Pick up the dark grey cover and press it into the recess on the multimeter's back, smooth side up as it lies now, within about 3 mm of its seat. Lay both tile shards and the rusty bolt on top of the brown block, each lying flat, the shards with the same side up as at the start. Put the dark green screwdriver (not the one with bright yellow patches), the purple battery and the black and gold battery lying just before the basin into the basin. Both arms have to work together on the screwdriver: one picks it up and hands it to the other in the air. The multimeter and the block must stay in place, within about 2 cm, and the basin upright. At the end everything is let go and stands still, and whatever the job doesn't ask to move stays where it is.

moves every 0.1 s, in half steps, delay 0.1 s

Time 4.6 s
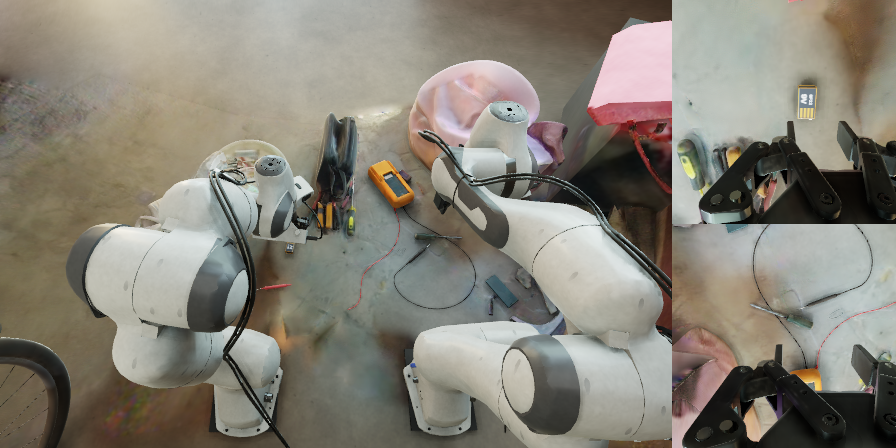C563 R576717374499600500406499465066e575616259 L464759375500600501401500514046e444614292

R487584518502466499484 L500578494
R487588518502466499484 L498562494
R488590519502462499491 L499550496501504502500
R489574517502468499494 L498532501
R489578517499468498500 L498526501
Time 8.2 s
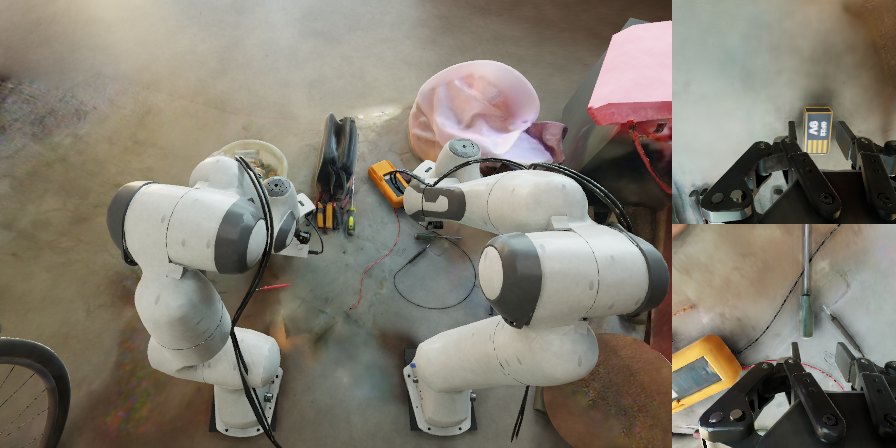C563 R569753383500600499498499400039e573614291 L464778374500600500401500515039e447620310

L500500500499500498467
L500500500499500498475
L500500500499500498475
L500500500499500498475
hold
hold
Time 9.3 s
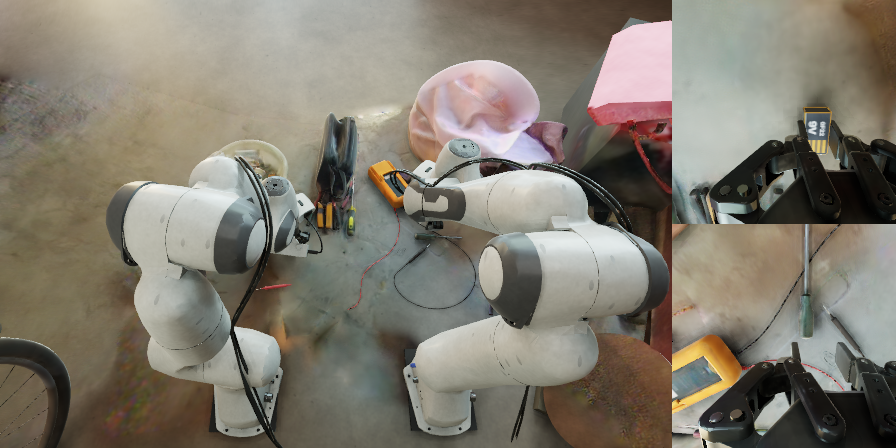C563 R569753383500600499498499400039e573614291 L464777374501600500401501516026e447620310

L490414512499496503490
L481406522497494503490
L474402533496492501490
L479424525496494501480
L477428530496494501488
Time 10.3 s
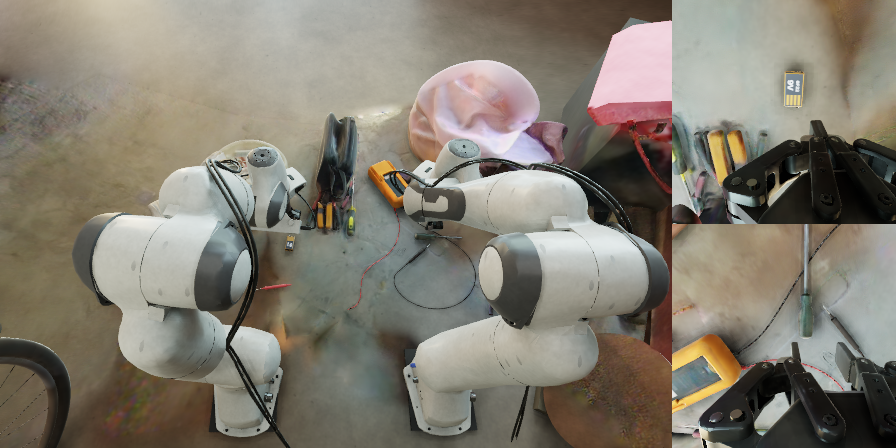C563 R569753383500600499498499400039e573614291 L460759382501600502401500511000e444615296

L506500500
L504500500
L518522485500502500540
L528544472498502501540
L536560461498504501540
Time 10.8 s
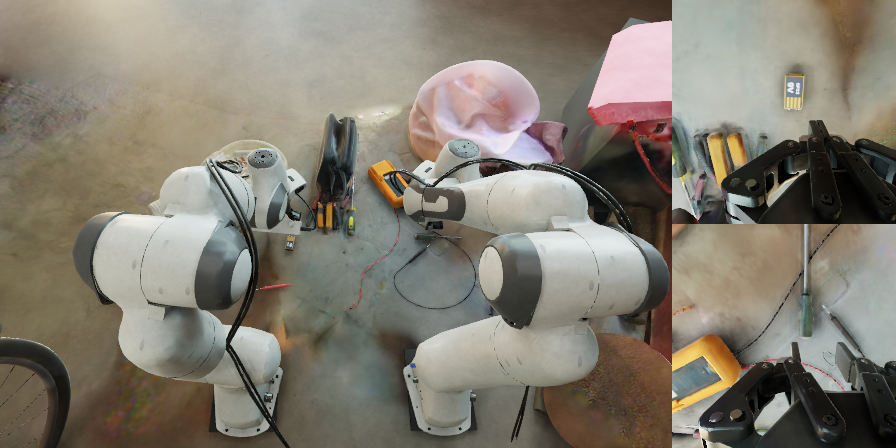C563 R569753383500600499498499400039e573614291 L460760381501600501401500512007e444615297

L532552466498502501534
L524550478498500501525
L516546492498498501516
L512544498499496503507
L511540500
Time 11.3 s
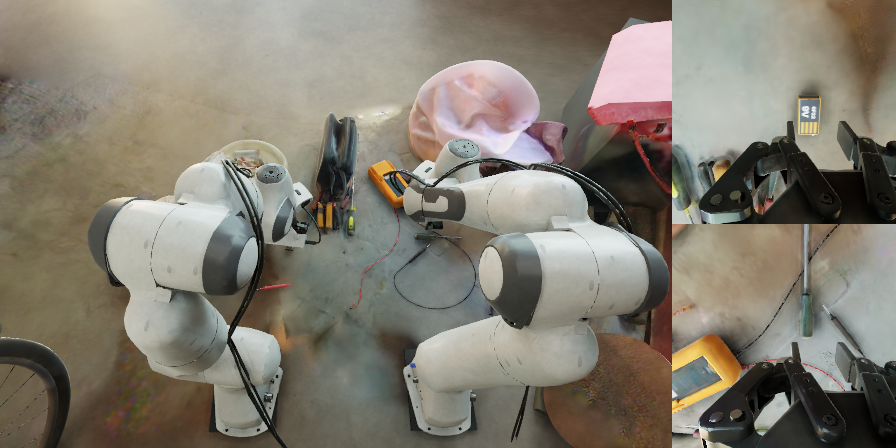C563 R569753383500600500498500400039e573614291 L463769377501600500401501515046e445617302

L509536501
L508530504
L508526505
L507522506
L507520508
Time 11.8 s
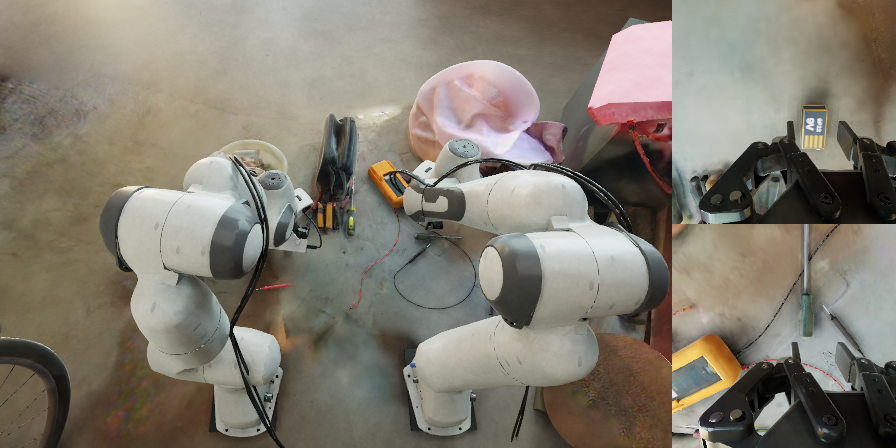C563 R569753383500600500498500400039e573614291 L464775376501600500401501514046e446619308

L507520508
L505516509
L505512509
L506506511
L506504511
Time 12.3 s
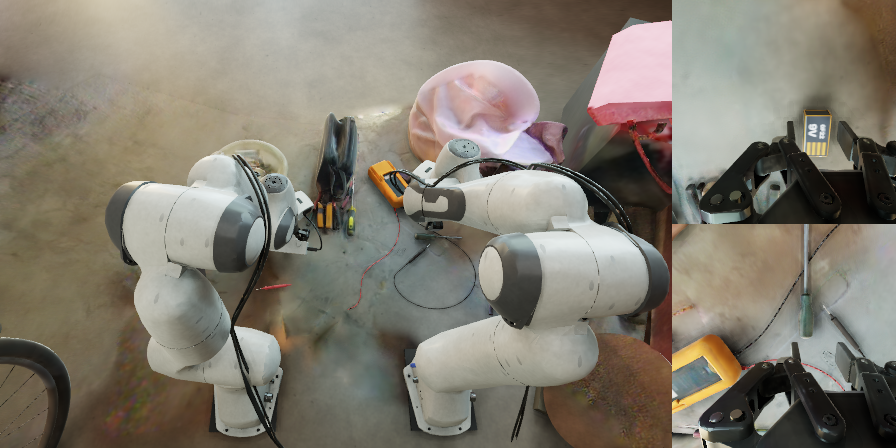C563 R569753383500600500498500400039e573614291 L464777375501600499401501514046e447620311

L506502511
L505502507
L501502504
hold
hold
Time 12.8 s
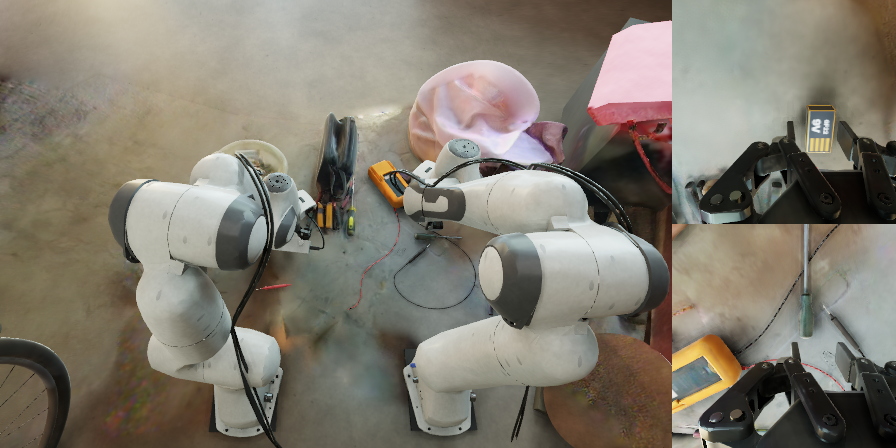C563 R569753383500600500498500400039e573614291 L465778377500600500401500514046e447620312

hold
hold
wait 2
L500498500499500498460
L500498500499500498460
L500498500499500498460
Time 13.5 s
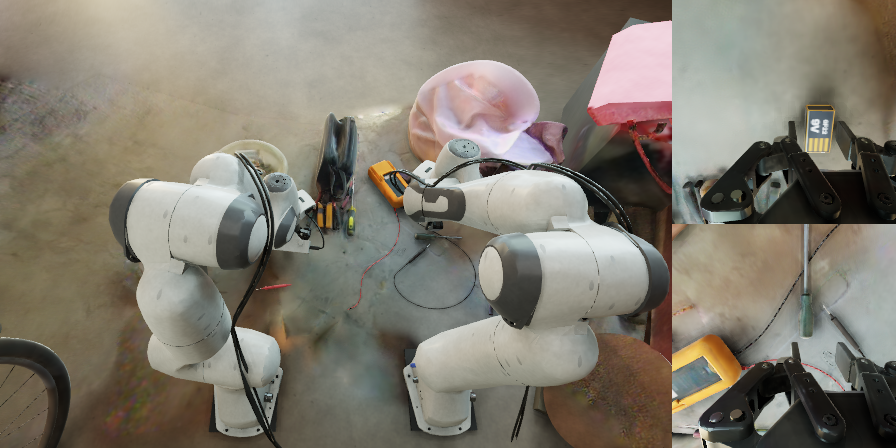C563 R569753383500600500498500400039e573614291 L464778377499600500401499513039e447620312

L500498500499500498466
L499498498499500498475
L499498498499500498475
L499498498500502500475
L499498498
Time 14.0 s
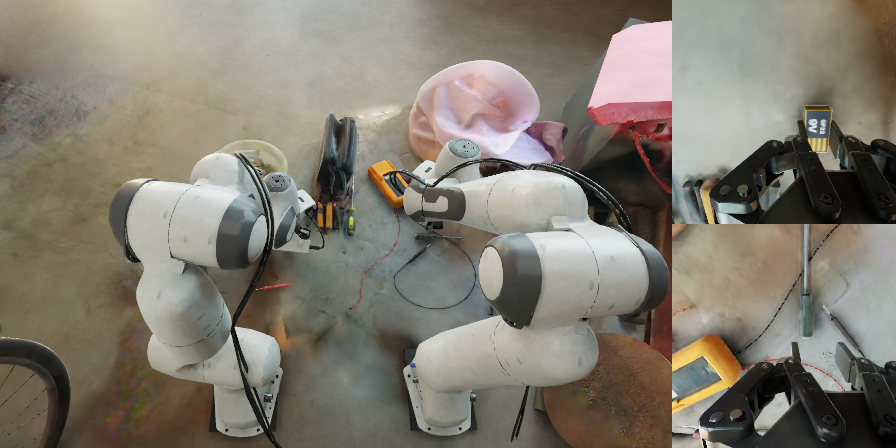C563 R569753383500600500498500400039e573614291 L464778377500600500401500513026e447620312

L501498497
L501498497
L499498498
L499468498
L497440499500498500490
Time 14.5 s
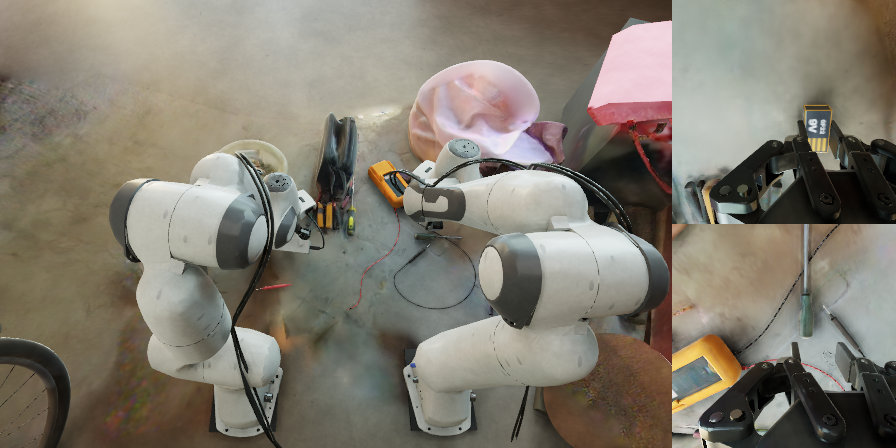C563 R569753383500600500498500400039e573614291 L465778377500600500401500514026e447620311

L497428499
L493410505500496500490
L489400506500494500490
L486394509500492500490
L489418506500492500490
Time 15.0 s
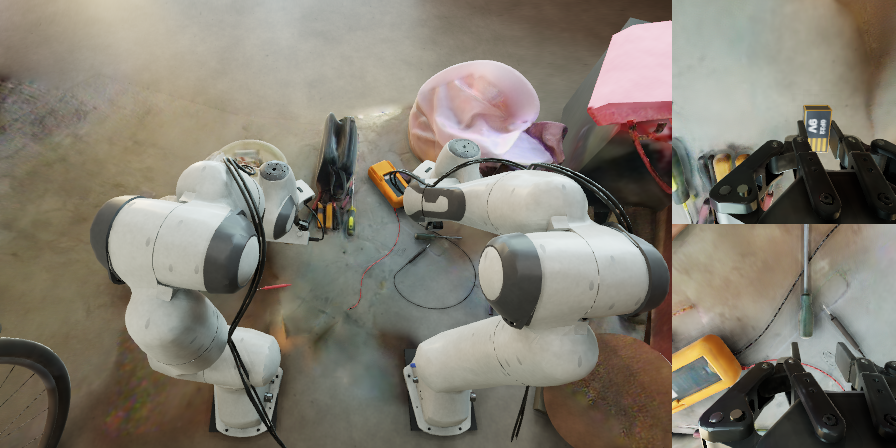C563 R569753383500600500498500400039e573614291 L464766378500600500401500512026e445617302

L483424517500492500490
L476430528498492501490
L469426542497490499490
L474442538497492499490
L467454549497492499490
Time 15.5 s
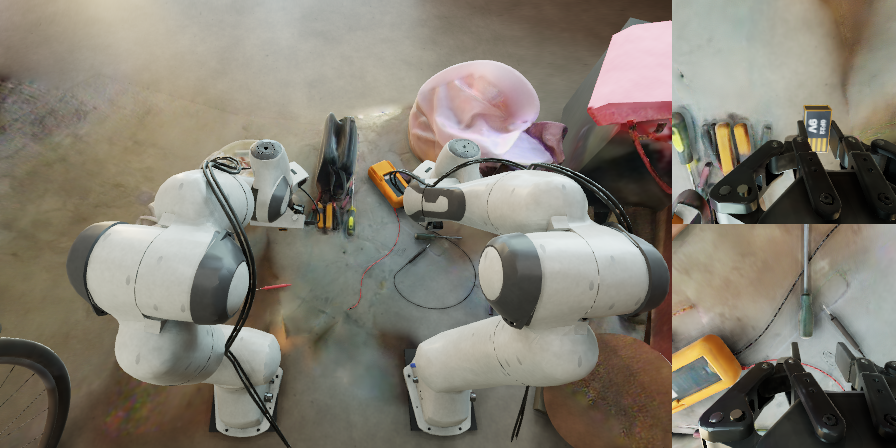C563 R569753383500600500498500400039e573614291 L461752383500600501400499508026e443614292

L462466557497492499490
L456470570497492499490
L464482558497494499490
L461496566496492500490
L458506571494492500490
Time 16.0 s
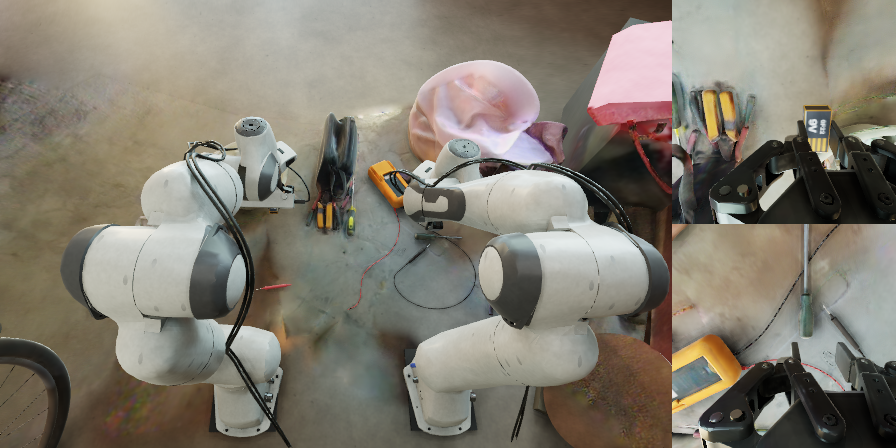C563 R569753383500600500498500400039e573614291 L454744393500600502400500503026e442615293

L450510583494492502490
L460512569494494502490
L457516574494494502490
L452518578494494502490
L445518587496492501490
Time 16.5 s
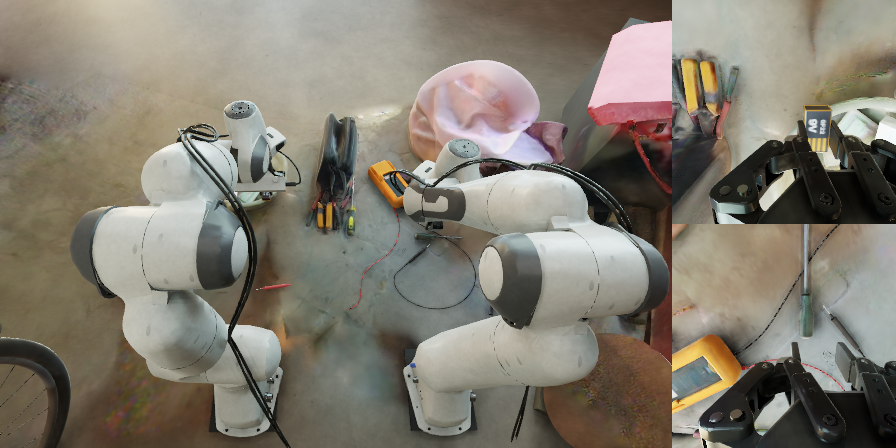C563 R569753383500600500498500400039e573614291 L448744403501600502400501499026e441616301

L454518571496494501490
L453520573494492502490
L454520577494492502490
L450518587494492502490
L458518571496494501490
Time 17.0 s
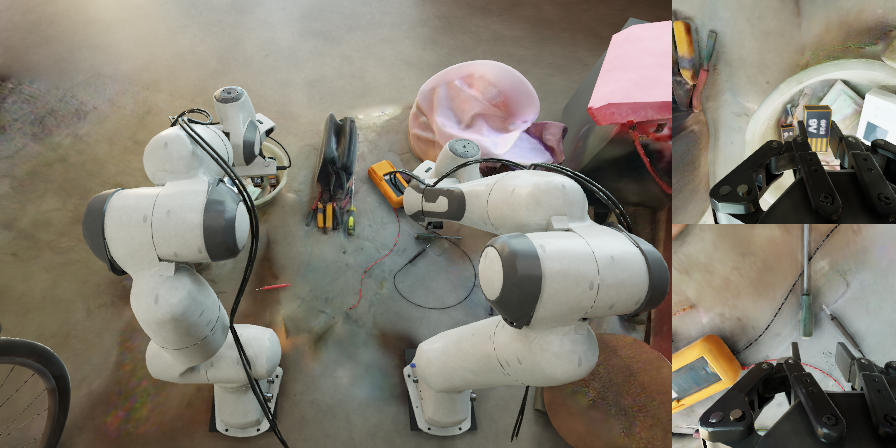C563 R569753383500600500498500400039e573614291 L439745417501600502400501495026e440620312

R500528500 L455526573496494501490
R500556500500498500500 L453534575496492501490
R500582500 L448538584494492502490
R500572500 L459534567494492500490
R499572503498496501500 L466556558496492500490
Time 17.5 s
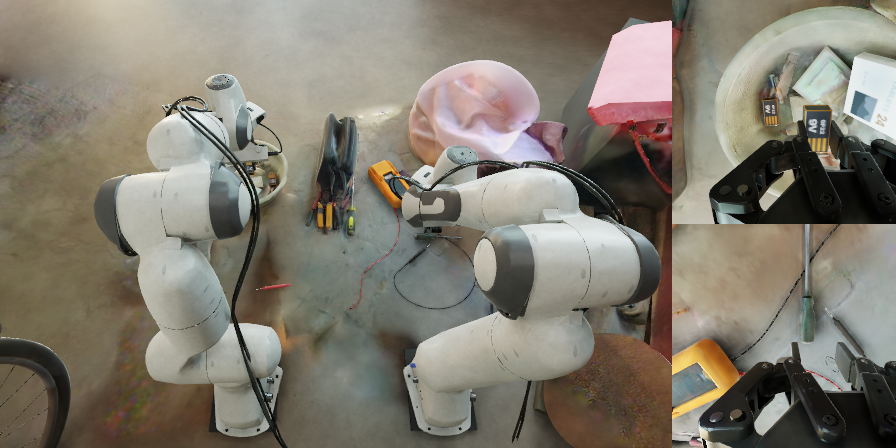C563 R570759382501600500497500400039e572615295 L432747429500600502400500491026e438626323

R498566505 L473576547496492500490
R496564508 L477586541496492501490
R496552506498494501500 L479574536498494501490
R496544506 L484570532
R496536508 L488562526
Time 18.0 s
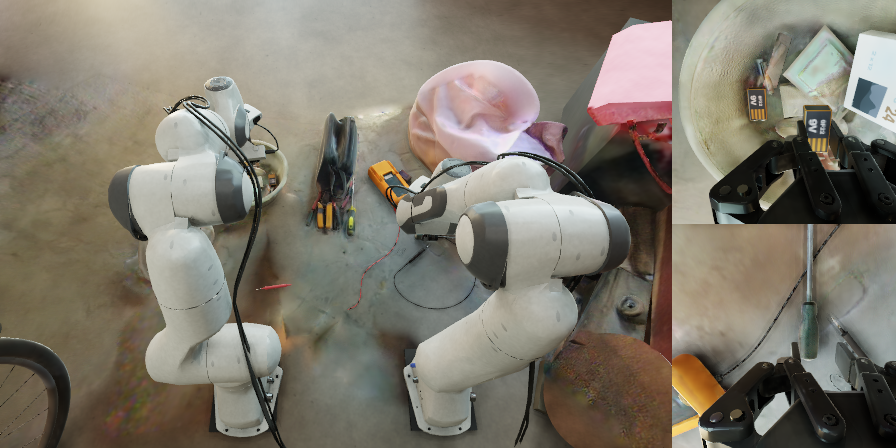C563 R570770382501600500498500400039e568618306 L428757435501600499401501488026e437633332

R498530511 L491558521
R499526513 L492552518
R500518513 L493540515
R500516513 L493534515
R501516515 L492532514
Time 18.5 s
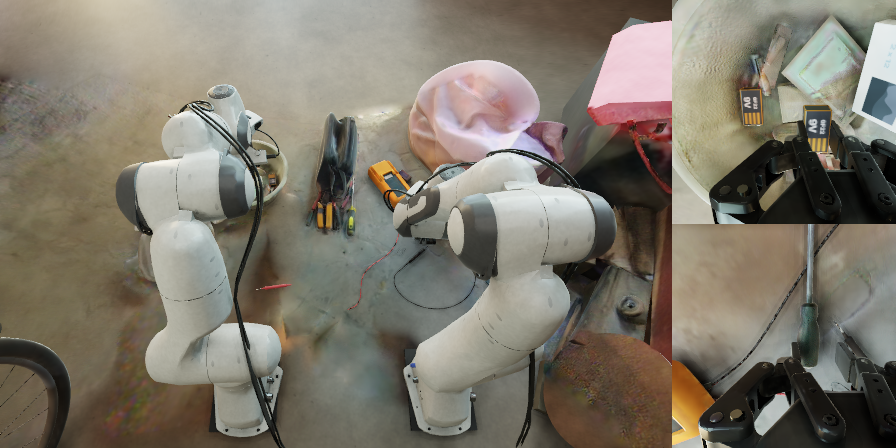C563 R569774381501600499499499400039e566619310 L428764436501600499401501487026e437636336

R501516515 L492532514
R501516515 L492534514
R501516515 L494536513
R501518515 L494536513
R501514515 L494530513
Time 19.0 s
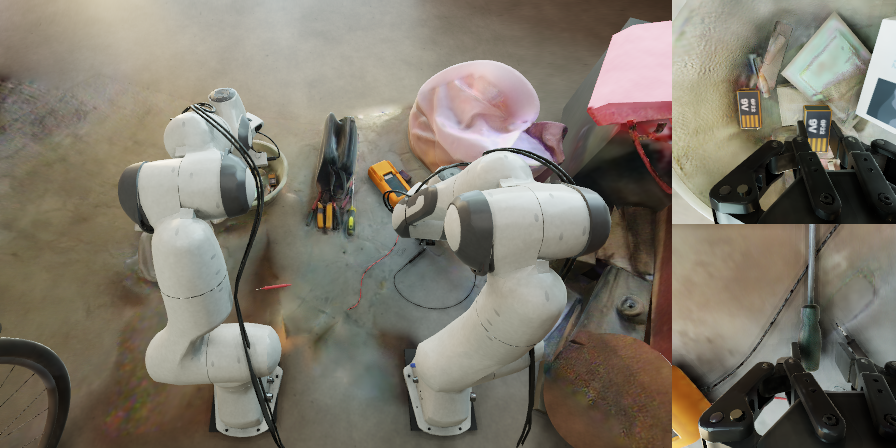C563 R569776381501600500499500400039e566620312 L427767436501600499401501487026e437638337

R500510513 L494524513
R500506513 L494520513
R500504513 L493516511
R501504515 L493516509
R501504515 L494512507
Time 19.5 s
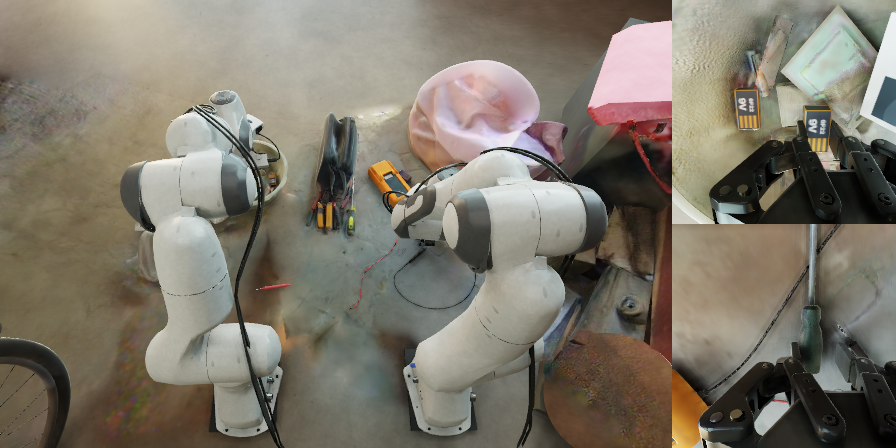C563 R569777381501600499499499400039e566621314 L427770437501600500401501486026e437639339

R500504513 L497506503
R500504506
R501504502
hold
hold
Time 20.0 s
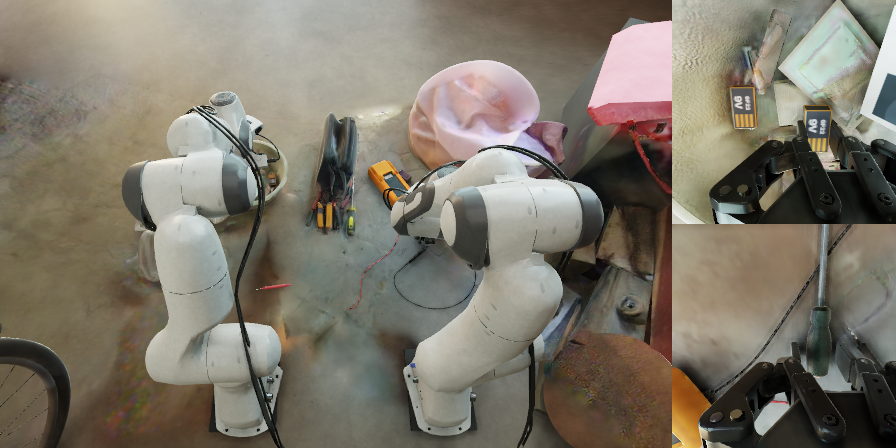C563 R569778383500600500500500400039e565621315 L427771438500600500401500486026e436640340

hold
hold
hold
hold
hold
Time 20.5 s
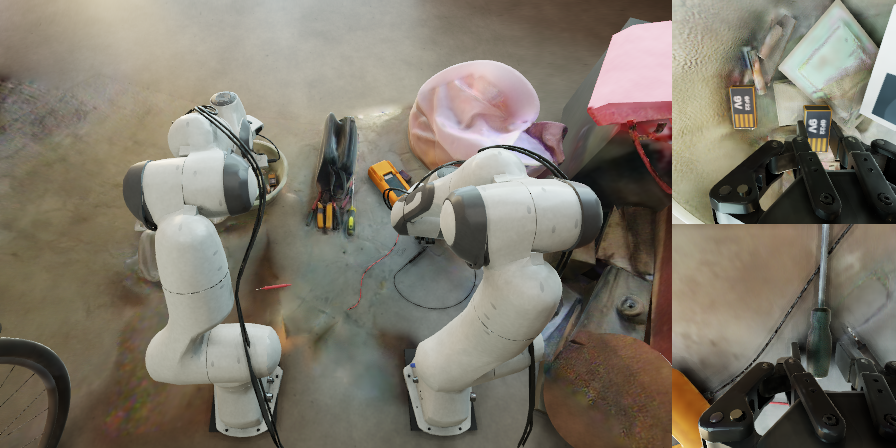C563 R569778383500600499500499400039e565622315 L427771438500600500401500486026e437640340

hold
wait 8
R499496498500500500460 L499500498500498500515
R499496498500500500460 L499500498500498500515
R499498498500500500463 L499500498500498500515
R499498498500500500473 L499500498500500500508
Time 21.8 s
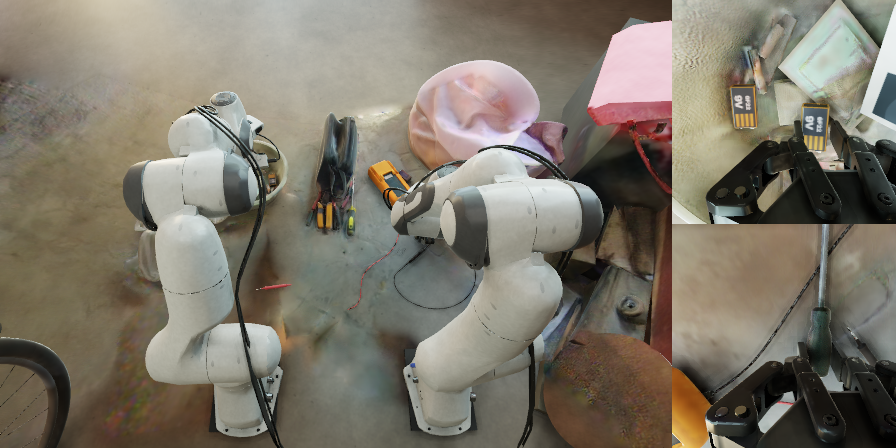C563 R569778383500600499500499400025e565621315 L427771438500600500401500486037e437640340

R499500498500500500476
R499500498500500500476
R499500498500500500476
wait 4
R499468498498502501490 L503462497500500496500
R497438499496504500490 L506426493500500494500
R487426500491512499490 L522408474503500484500
R481426505489520498490 L537404452502500476500
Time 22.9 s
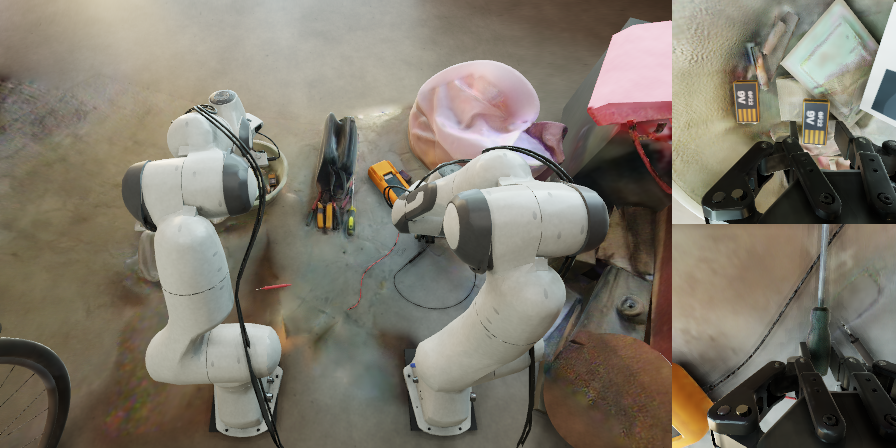C563 R569775382499600497500497400023e566620312 L427768439501600502401502485041e437638338

R473436508485526499490 L550410428499502468500
R478460510489522498490 L542434429497504475500
R476470511486522497490 L544440424497504475505
R472478511484524497490 L550442422498504473505
R464476513482526496490 L560440415499504468505
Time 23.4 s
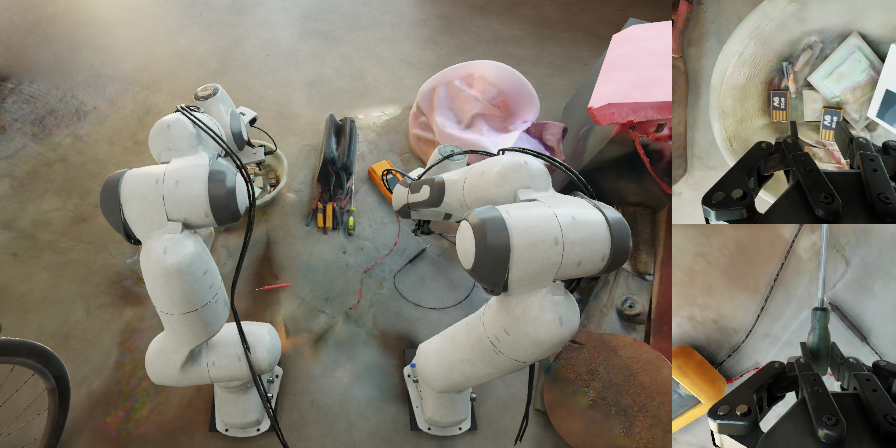C563 R564764381497599489488489401023e568617304 L434756432516599505403517485043e435630328

R468480516486522497490 L547446427499504475500
R462480519485522499490 L547442425501504474500
R459480515484526502490 L552438423500504472500
R452478516482528503490 L559434418501504470500
R462484519485524501490 L549442430502504476500
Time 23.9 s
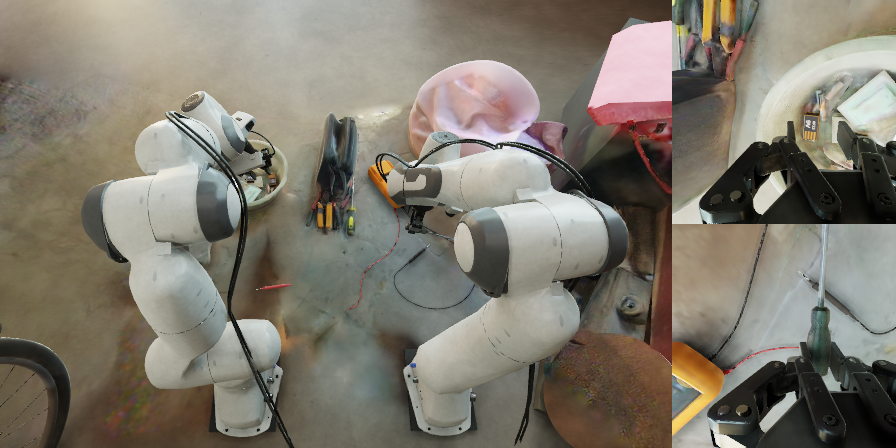C563 R557759381494598480476479405023e567617304 L444748422533594506407533485046e435623318

R460486519485524501490 L548440429501506474506
R456486519484526502490 L554438426502506471506
R451484518480528503490 L558434422503506469505
R461490521484524502490 L547442433503504475500
R460492524484524502490 L549440432503504475500
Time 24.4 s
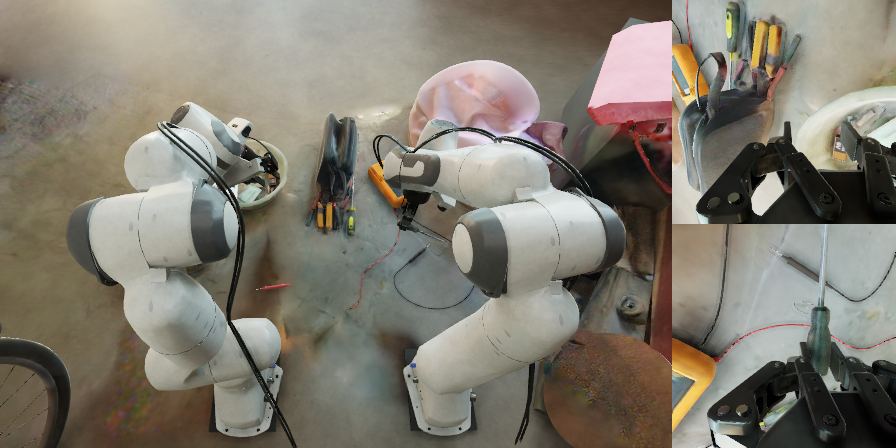C563 R551754380487595473465470411023e567617304 L452741413546588508413547486052e437619309

R457492523484526502490 L554436428503504473500
R452488520480528503490 L561432424503506469500
R460492519484524502490 L548440435503506475500
R459490522484524504490 L548438435505504474500
R456490521484526504490 L551436432505504473500
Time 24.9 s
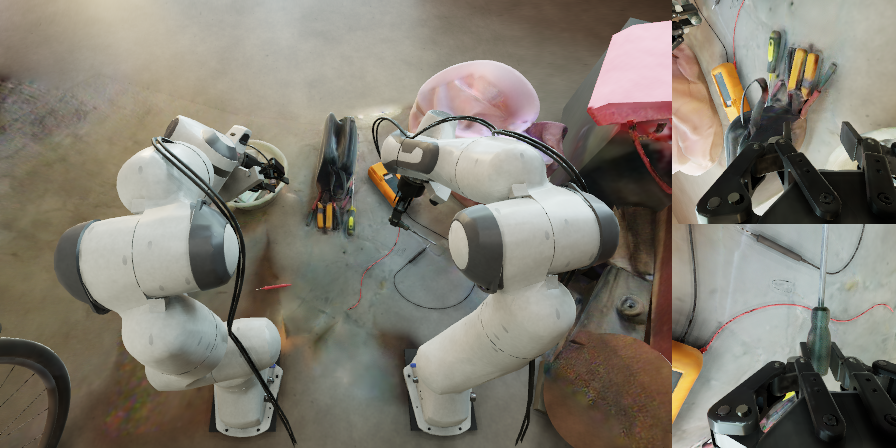C563 R543749381478591466455459420023e566618306 L462733402561579510422561487052e439615297

R452486520481528505490 L558432427505504468500
R461492521484524504490 L547440437505504474500
R462492523484524504490 L546438436505504474500
R459490522482526504490 L551434432507504472500
R455486521481528507490 L558428427508504469500
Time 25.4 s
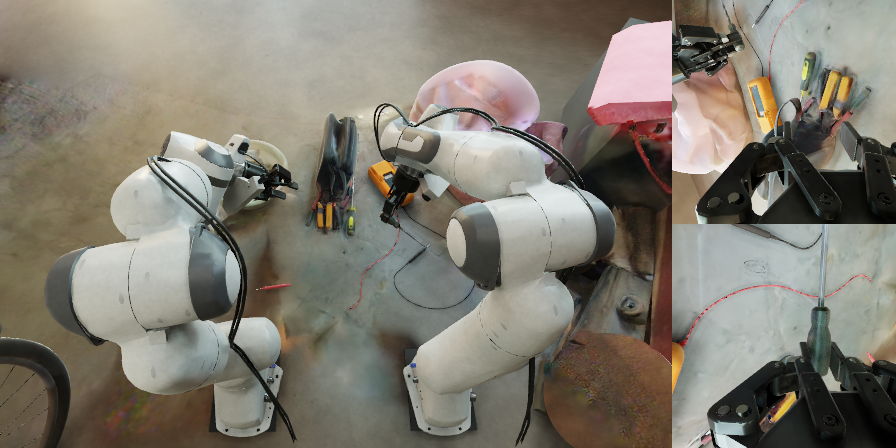C563 R535744381468587462448450430023e565618307 L470725392572568511433573488052e441614287

R463492520484524504490 L548438439505504474500
R464492522485524506490 L551436436507504474500
R461490521483526506490 L556434434507504472500
R456486521482528509490 L562428427508504469500
R467492521485524506490 L554438439507504474500
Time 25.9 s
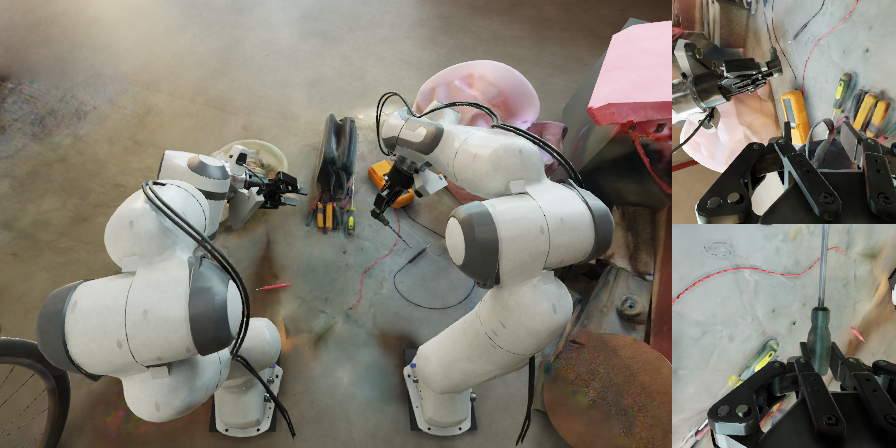C563 R528739381457581460443441442023e565618308 L479717382583555513446583490052e443613276

R456486521484530508490 L537452456506504483500
R444478521480536514490 L522464473505504490500
R430470520477542519490 L515472484504504494500
R428464519478544521490 L513476489502504495500
R428462519478544521490 L514476491502504495500
